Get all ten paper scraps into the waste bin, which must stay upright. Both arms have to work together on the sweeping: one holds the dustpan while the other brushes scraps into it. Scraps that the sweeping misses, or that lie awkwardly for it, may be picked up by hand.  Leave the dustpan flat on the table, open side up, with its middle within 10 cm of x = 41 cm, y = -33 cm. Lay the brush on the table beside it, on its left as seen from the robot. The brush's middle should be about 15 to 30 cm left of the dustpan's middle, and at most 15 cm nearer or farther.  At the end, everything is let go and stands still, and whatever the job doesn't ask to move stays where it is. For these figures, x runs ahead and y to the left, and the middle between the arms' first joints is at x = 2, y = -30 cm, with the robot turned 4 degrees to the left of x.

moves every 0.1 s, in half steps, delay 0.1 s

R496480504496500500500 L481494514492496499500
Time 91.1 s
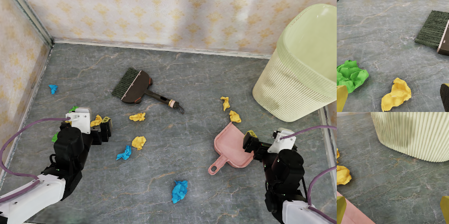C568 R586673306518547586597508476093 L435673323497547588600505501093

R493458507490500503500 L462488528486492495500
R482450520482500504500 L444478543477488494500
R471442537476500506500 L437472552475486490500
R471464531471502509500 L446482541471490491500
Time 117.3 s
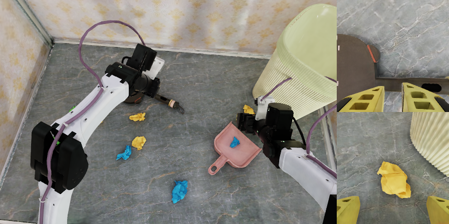C568 R578681329502573568600501496064 L488676355520589541589501454003

R500508540 L530540539
R500510520 L523544532504500500500
R498514504 L518536524502500500500
R499514506 L519524526
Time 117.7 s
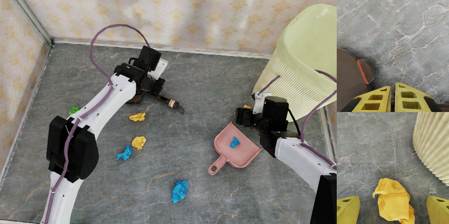C568 R578684333502574567600501496064 L490685359519590539589501454000

R499514506 L506506499502500500500
R499514508 L494500474496500502500
R498514504 L481502452492500505500
R498514500 L472496434487500507500
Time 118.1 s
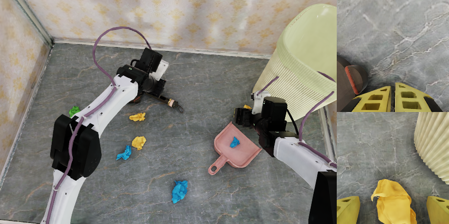C568 R578684334502573568600501496064 L490687358520589540589501454000

R500514496496500500460 L467496425483500510500
R500514496494500501460 L467494423481500510500
R499516492494500501460 L477464442485500509500
R499514492494500501472 L486434461489500507500
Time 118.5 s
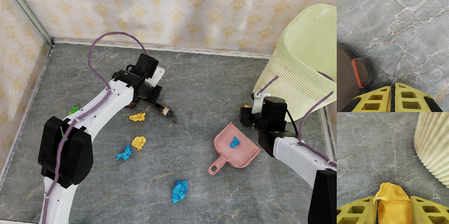C568 R578684335502572569600501496028 L485687349517592534589501454000

R499514492494500501473 L494406478492500505500
R499514492494500501473 L501402486500484500500
R499514492494500501490 L503418484506468497500
R499514492494500501490 L498442474506454497500
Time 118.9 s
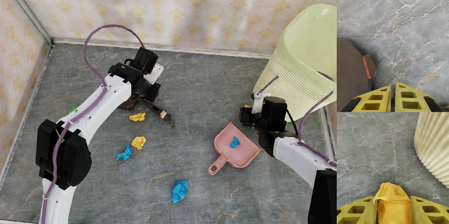C568 R578684335502572569600501496028 L485679348516593532591499459000

R499514492494500501490 L499448472510448499500
R490492483494500501490 L500446480514444499500
R482470476 L499440488520440498500
R475444464 L498438498522442498514
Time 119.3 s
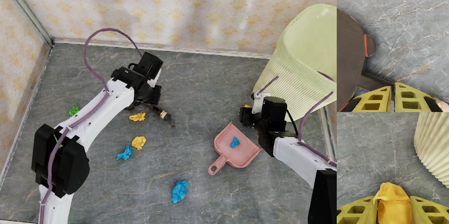C568 R578684334502573569600501496028 L485677342508594533598499481000

R472418454 L496438504524446498505
R468398459 L497440506524452498500
R475382468506506499490 L494442505524454498500
R485382471508508499490 L494444503522456498506
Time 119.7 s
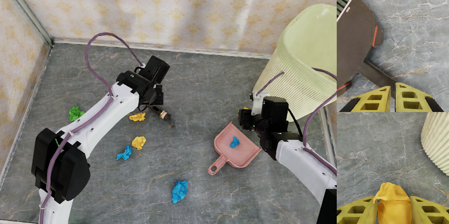C568 R573675329499575566600502499028 L485675341500592538600499503001

R494380474508510497490 L496444500522456498506
R499402484508510497490 L496446502520466498506
R501390492512512497490 L494448499520468500507
R504378496514512497490 L494448497520466500507
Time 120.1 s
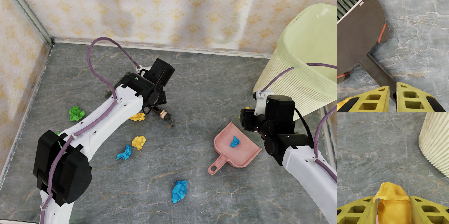C568 R572667324500576565600502497028 L486675341495591542598497519006

R503358494516512497490 L493448495520462500500
R504370498518512498490 L493450495518470502500
R503370494518512498490 L491452493516468503509
R505376487516512499490 L487454491516466503509
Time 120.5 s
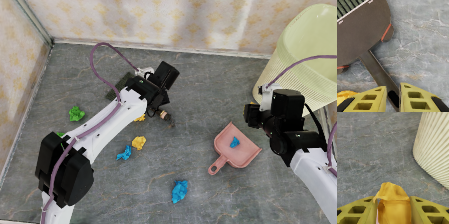C568 R572654324502574568600502495027 L487674341491589545595494532014

R505364486516512497490 L489456491516462503505
R503376490518512496490 L489456493516468505500
R503370488518512496490 L491458493516468505512
R504370482516512499490 L489466493514466505512
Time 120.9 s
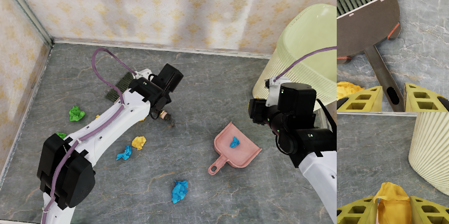C568 R572643323504572569600501493027 L487673339486588546589491545023

R506360479516514499490 L489470491514462505507
R506374479518512498490 L489476493513470507500
R506372475518512498490 L489488489511468509513
R507374471516512497490 L487498485509466509513
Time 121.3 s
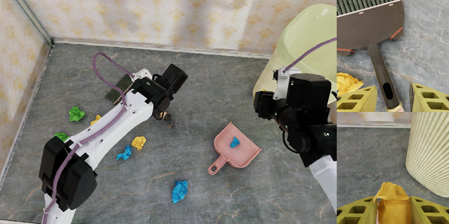C568 R572631322506570571600501490027 L487669338482586548581486557035

R508362473516512497490 L487502485509462509507
R508378475518512498490 L485500487507470511500
R507380471516512499490 L485498487509470511513
R507384465514512499490 L483496486509468511513
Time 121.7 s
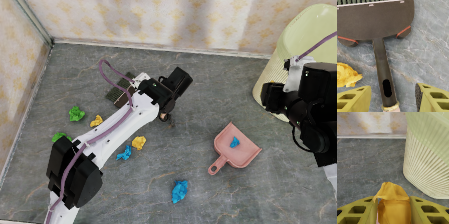C568 R572619321508568573599501488027 L488671337476586546572484568048

R507366465516514499490 L484496483509464511507
R507386471516512499490 L485496485507470511500
R511398471512514497490 L483494488505480514500
R514408473508514497490 L479494488503488516500
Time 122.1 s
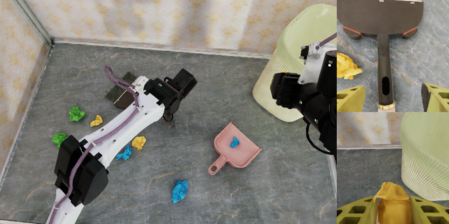C568 R572604319510563577599501486027 L488672336472585544562481576054

R514392475510514497490 L481490492503492516500
R514410477510512497490 L483490494503496516500
R529420483508514497490 L486490495503498516500
R543428492508514497490 L485492493503498516500
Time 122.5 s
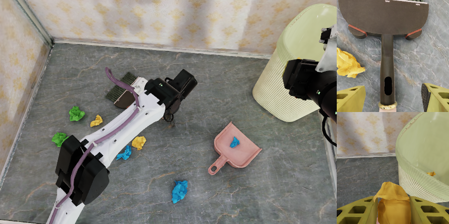C568 R573592319512560579599501484027 L488672336471585544560481578054

R553420503510516497490 L486492495503498516500
R570444514510514497490 L485492493503498516500
R572468519510512497490 L485492493503498516500
R573494527508508497490 L485492493503498516500
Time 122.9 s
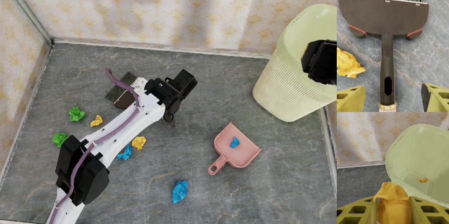C568 R582585323519558579597502476026 L488672336471585544560481578054

R546490522508502497490 L485492493503500516500
R539492535512498497490 L485492493503500516500
R538498543514498497490 L485492493503500516500
R549504550516498499490 L485492493503500516500
